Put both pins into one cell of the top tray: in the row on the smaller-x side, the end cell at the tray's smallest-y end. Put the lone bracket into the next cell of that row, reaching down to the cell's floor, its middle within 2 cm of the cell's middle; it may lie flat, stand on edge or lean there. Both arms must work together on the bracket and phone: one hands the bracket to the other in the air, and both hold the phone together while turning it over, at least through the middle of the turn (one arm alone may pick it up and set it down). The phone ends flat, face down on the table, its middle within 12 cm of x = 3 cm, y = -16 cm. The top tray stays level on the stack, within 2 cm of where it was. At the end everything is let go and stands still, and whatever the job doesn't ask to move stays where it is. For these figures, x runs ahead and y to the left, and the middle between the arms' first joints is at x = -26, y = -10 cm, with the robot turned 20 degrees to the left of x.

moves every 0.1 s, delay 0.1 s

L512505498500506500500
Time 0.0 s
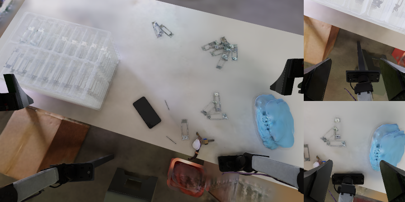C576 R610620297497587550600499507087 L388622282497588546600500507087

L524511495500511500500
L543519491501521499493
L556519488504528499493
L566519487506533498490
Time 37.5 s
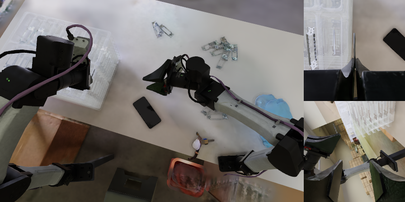C576 R494641306409532525521591464052 L439634306512583554598501478002

R540538479445484498517 L471514498492506502499
R541528480445485500510 L487521499494506501499
R540516481446487503515 L498527499496505500499
R539509483446488505509 L501527500498504500499
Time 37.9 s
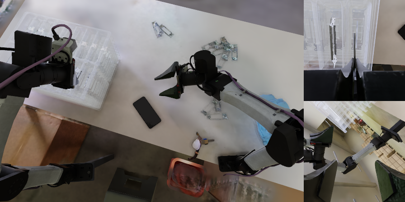C576 R506648305407537500527568432071 L428638305511588547597501477002

R535504485451490506511 L503516504502503499499
R531501487455491506506 L502507507504502499499
R524500488462492505506 L503503508505502498499
R519502489467493504500 L502505506504502498499
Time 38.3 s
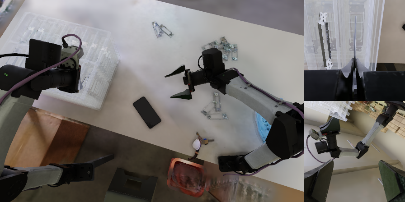C576 R516648304405528484528543414084 L428646304511589543597500475002

R512504490474494502500 L502507505503502499499
R508504492480496501500 L501506505503501499499
R506505494483497500500 L501503506503501499499
R505505495485497500500 L501499505503501499499
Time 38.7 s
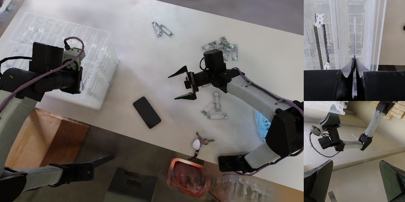C576 R519647302405523477530532410086 L428649304511589544597500474002

R505506495486497500500 L501498504
R505506496487498500500 L501498503
R504505497489498500500 L501499503
R503502498492499500500 L500498503
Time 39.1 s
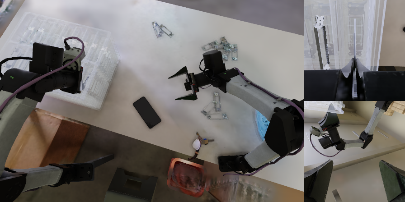C576 R520648302406521474531527409086 L428649305512589545597500474002

R502501498495499500500 L500499502
hold
hold
hold
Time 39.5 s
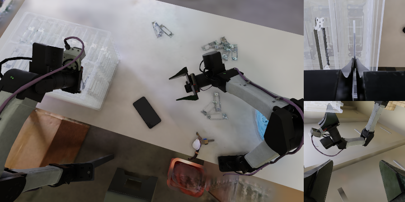C576 R520648301406519472532521408086 L428648305513588546596500474002

hold
hold
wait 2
L500500500500500500514
L500500500500500500508
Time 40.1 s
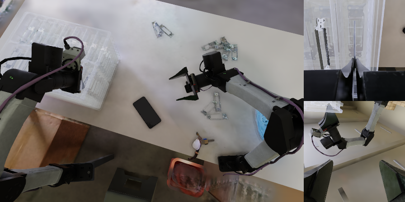C576 R520648301406519472532521407086 L428648306513588546596500473003

L500500500500500500505
hold
hold
hold
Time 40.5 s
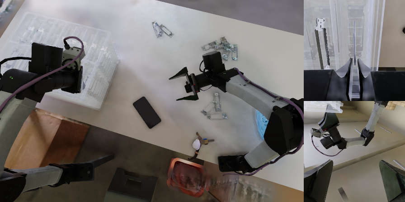C576 R520648301406519472532521407086 L428648306513588546596500473008

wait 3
L500489501
L501478501
L503461501
L506451501
L525470490495498501508
L544494478491496502508
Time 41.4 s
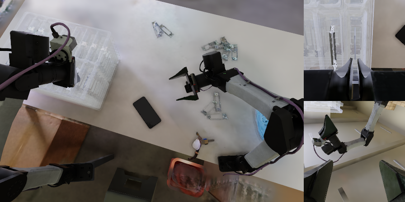C576 R520648301406519472532521407086 L429632309515583554596500473009

L554531471487490503513
L551551476488482504508
L541565484491474505514
L538569492494470505509
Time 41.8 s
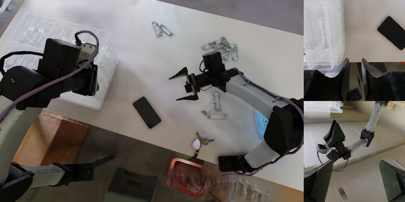C576 R520648301406519472532521407086 L447637299514588546597498475024

L541565498499469504516
L544564501501468503511
L546563499503467503518
L548561497504465503512
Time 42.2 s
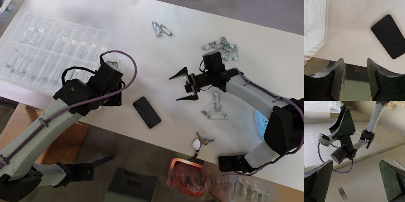C576 R520648301406519472532521407086 L461657293501591542600500498044

L551556494507463504523
L553552491509461505516
L553540493512461505520
L547531491514461506511
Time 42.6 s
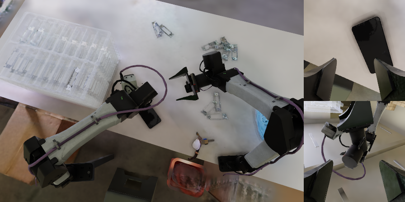C576 R520648301406520472532521407086 L481674289487590543596501526070

L527531492512467508515
L509534492509473510509
L491533495505481511506
L485528500504487511500
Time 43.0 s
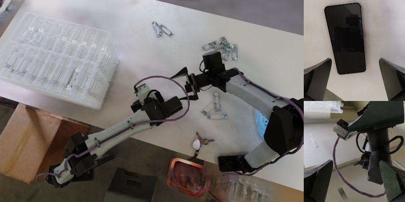C576 R520648301406520472532521407086 L497684286477586545586496551086

L484518501503493510500
L485513500503496510500
L485512500502497510500
L485512499501498511500
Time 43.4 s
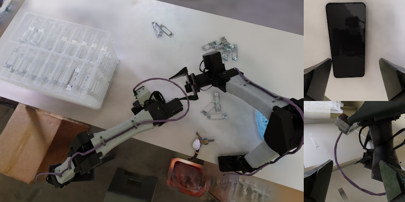C576 R520648301406520472532521407086 L497686286474586545582495557086

L485512499501498511500
L485512499501499511500
L487511499501499510500
L490506499500500507500
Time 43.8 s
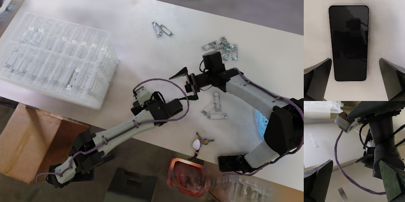C576 R520648301406520472532521407086 L495688286470584545581498558086

L494501499500500504500
L498498499
L500498500
L502498500
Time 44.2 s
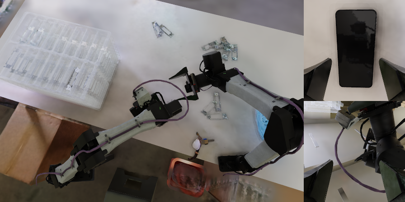C576 R520648301406520472532521407086 L492690286465582545581503559086

L502498500
L502498500
L502499500
L502499500
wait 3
L501503498
L501506498
L501509497
L501511497500501500500
L501511497
L501510497
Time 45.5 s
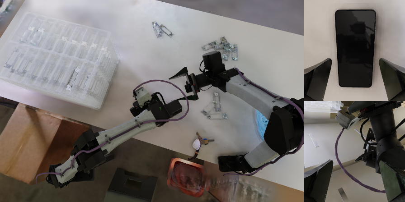C576 R520648301406520472532521407086 L492690286465582545581502559086

L501508498
L500508498
L499511498
L500511498
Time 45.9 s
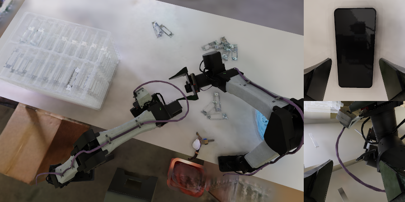C576 R520648301406520472532521407086 L492691286465582545581502558086

L501510500
L502509501
L501511500
L500512500
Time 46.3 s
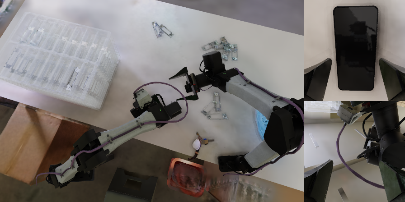C576 R520648301406520472532521407086 L493693286465582546581502558086

L500513500
L500513500
L500511500
L499510500
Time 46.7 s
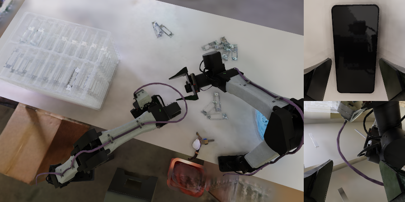C576 R520648301406520472532521407086 L493695286466582546581501558086

L499508500
L499508499
L499507499
L498507499
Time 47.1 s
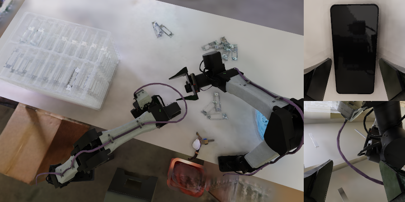C576 R520648301406520472532521407086 L493696286466582546581501558086

L498507499
L499505499
L500502500
L500502500
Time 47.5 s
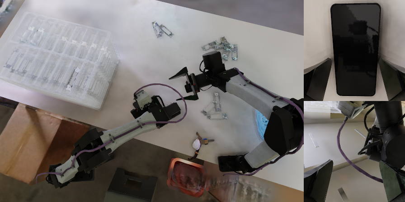C576 R520648301406520472532521407086 L492697286465582546581502558086

L500502500
L500502500
L500502500
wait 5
L500502500500500500460
L500502500500500500460
L498501498499500501460
L498501498499500501460
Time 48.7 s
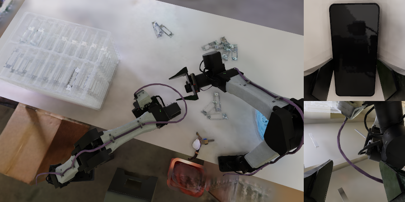C576 R520648301406520472532521407086 L493697286466582547581500558076

L498501498499500501460
L498501498
L498501498
L499489499
L500477500
L496454503499504500490
L492432507499507498490
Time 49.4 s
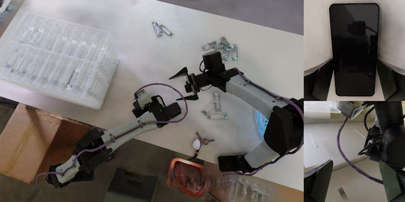C576 R520648301406520472532521407086 L493697286465582546581502558076

L481412514501516494490
L474394523504523489490
L475391526510530486490
L485399527516536484490
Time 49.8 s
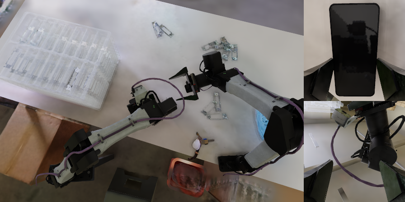C576 R520648301406520472532521407086 L485685287469584544589509546076

L502421521520540486490
L514438517522542488490
L524445518524542487490
L528441520527541485490
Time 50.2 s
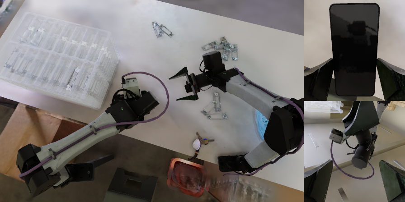C576 R520648301406520472532521407086 L478672289491583556599503512076

L533434521531541482490
L534428522533540480490
L535425522534539479490
L537423522535539479490
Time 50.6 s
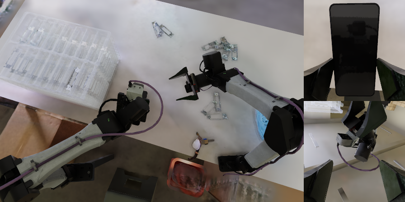C576 R520648301406520472532521407086 L480672288518576562596500472076

L538422521535539478490
L538420518536540477490
L538416517536541477490
L538412515537541476490
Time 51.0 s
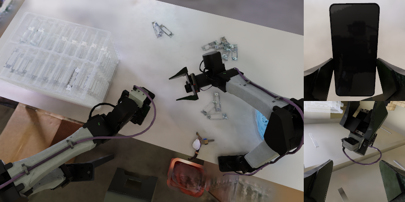C576 R520648301406520472532521407086 L484672289544567560580501440076

L538409513537541475490
L536408510538540475490
L533409507536536476490
L530410506534533477490
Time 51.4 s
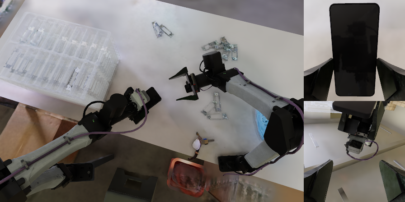C576 R520648301406520472532521407086 L489669291568555548555505417076

L526414505531527478490
L522420504528522479490
L519425505524515481490
L516430505521511482490
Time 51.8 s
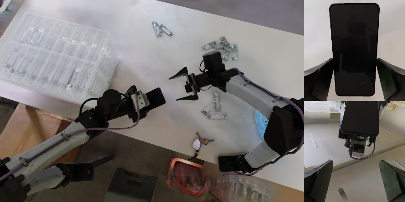C576 R520648301406520472532521407086 L493664291581545537537510408076

L514433506519507483490
L513434507519506483490
L512434508518505483490
L510437508517504484490
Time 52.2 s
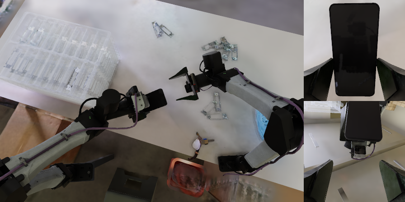C576 R520648301406520472532521407086 L494662290584542534532512406076

L508442508516502486490
L508449507514501488490
L507462507511500491490
L506478506506500494490
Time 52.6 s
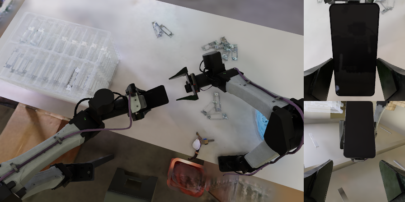C576 R520648301406520472532521407086 L496651291588531535531518407076

L504489505503499497490
L502496503
L501500502
L500502501
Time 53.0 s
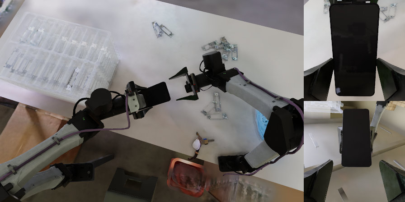C576 R520648301406520472532521407086 L497647292590525536531522407076

L500503501
L500503501
L500503501
L500503501
L500503501
L500503501
L500503501
L499502501
L507502504
L516501506499500500490
L523502508499501499490
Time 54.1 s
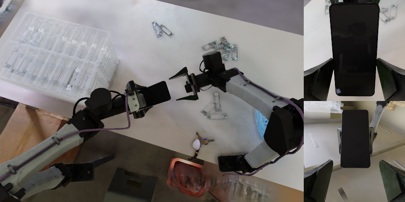C576 R520648301406520472532521407086 L498645293590524537532522408076

L527506507
L527508506
L528506507499501499490
L524504506
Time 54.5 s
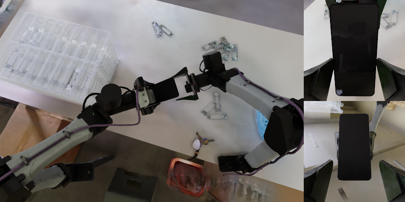C576 R520648301406520472532521407086 L506645296590523536531522408076

L521504506
L513505504
L507505502
L503507500
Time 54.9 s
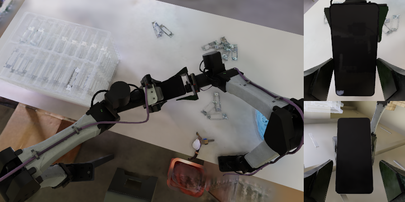C576 R520648301406520472532521407086 L511644298591522536531522408076

L503507499
L505508500
L507509501
L508510502
L508508502
L508506503
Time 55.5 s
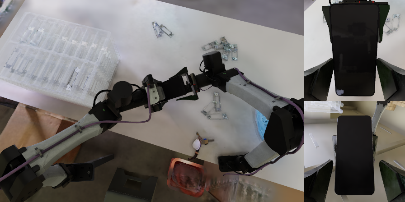C576 R520648301406520472532521407086 L513646299590523536531521407076

L509505503
L509505502
L509506502
L509507502
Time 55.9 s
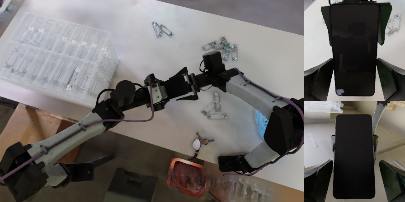C576 R520648301406520472532521407086 L515647300590523536531521407076

L509507503
L506506502
L504504500
L503503499
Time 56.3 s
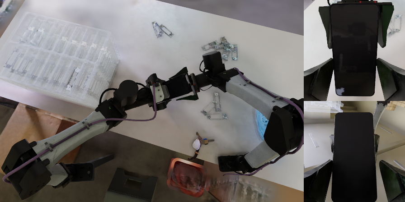C576 R520648301406520472532521407086 L516649301590523536531521407076

L503502499
L503502499
L503502499
L502502499
L501503500
L500502500
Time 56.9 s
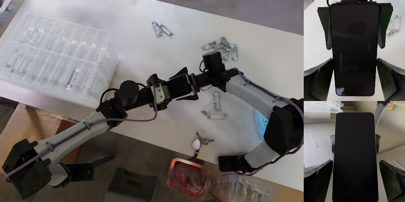C576 R520648301406520472532521407086 L517649300591523536531521407076

hold
hold
hold
R500501500500500500460
R500501500500500500460
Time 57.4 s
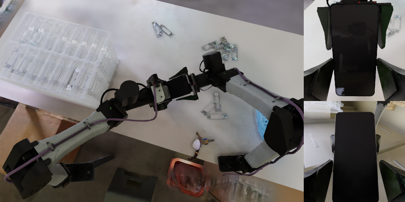C576 R520648301406520472532521407081 L517649300591523536531521407076

R500500500500500500460
R500501500500500500460
R500500500500500500460
hold
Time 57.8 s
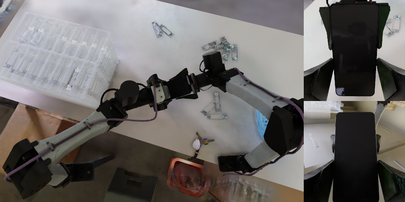C576 R520648301406520472532521407076 L517649300591523535531521407076

hold
R500496500506501500490 L500497501505500499490
R501491501511501499490 L501492502511501499490
R501484502522503499490 L501485503521502498490
R502476503531504498490 L501478503530503497490
R502470502537505497490 L502472502536505496490
R503464503541505497490 L503466502540505496490
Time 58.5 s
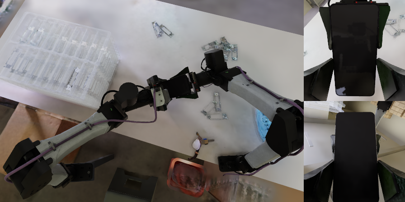C576 R521646302406524477530535411076 L517647302591517537530535411076

R502463503542505497490 L503465502542505497490
R502463502542505497490 L502465501542505497490
R502465502542504497490 L502467501542505497490
R502466503542504497490 L502469500542505498490
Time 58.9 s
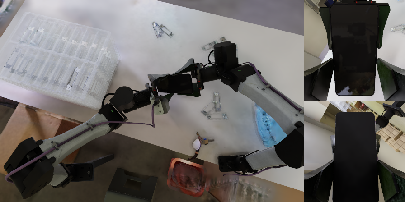C576 R522637303406532492528564428076 L519638303593501536528564428076

R502467503543503497490 L501470500543504498490
R502466503543502498490 L502470497543504499490
R501465503544501498490 L501469496544503500490
R500464503544500499490 L501468496544502500490
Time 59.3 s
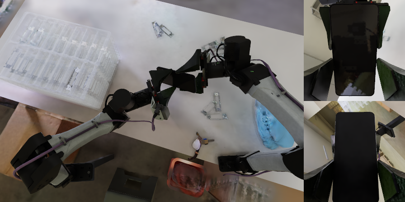C576 R523630305406535505529584454076 L520631305593486533529584455076

R500463503545499499490 L501468496545501501490
R501462503546498500490 L502467496545500502490
R500461503546497500490 L502467496546499503490
R500461502546496500490 L502468495546498503490
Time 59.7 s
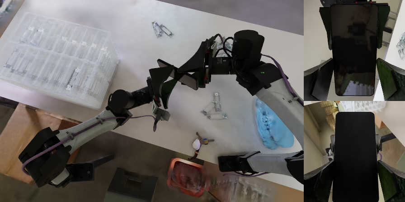C576 R524622306406532514531594488076 L520623307592474528530595489076

R500462502546495500490 L502469495545496503490
R499462501546494499490 L502470494545495503490
R499462500545494499490 L503471494544494503490
R499462500545493499490 L503471494544494503490
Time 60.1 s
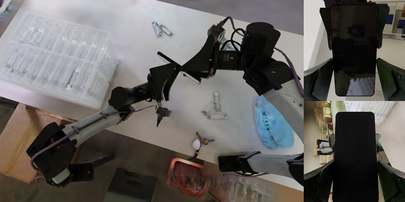C576 R524613307405526519530592526076 L521614308591464521530592526076

R500467499541494499490 L504476493540495504490
R499470498537494499490 L504480493536495504490
R499476497530496500490 L504486492529496504490
R499480498525497500490 L504490493523498504490
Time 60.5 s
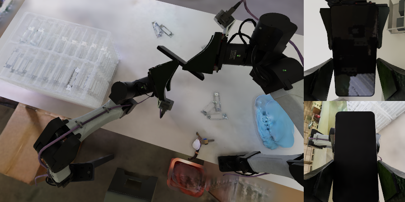C576 R524606308404520519527577557076 L521606309590458514527577558076

R499484498518499500490 L504495494516499504490
R499486498513501500490 L504497494511500503490
R499488498510502500490 L504499495508501503490
R499489499508502501490 L504500496506501503490
